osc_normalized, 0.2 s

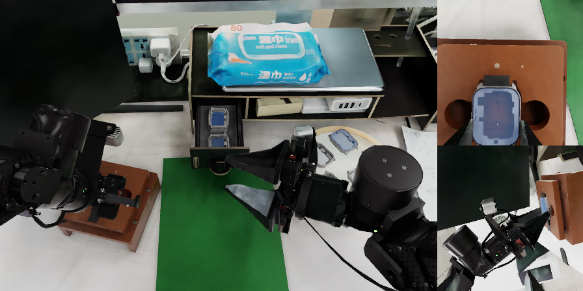R 337 -13 176, 40 91 -10, -23 0 -97, 48. L 373 191 78, 42 -12 -90, -30 -96 -1, 36. Camera 72 19 604, 59 -3 -80, -5 -100 0

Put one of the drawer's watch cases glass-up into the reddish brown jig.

[0.000, 0.000, 0.000, 0.000, 0.000, 0.000, -0.10, 0.002, -0.001, 0.004, -0.002, -0.007, 0.005, 0.42]
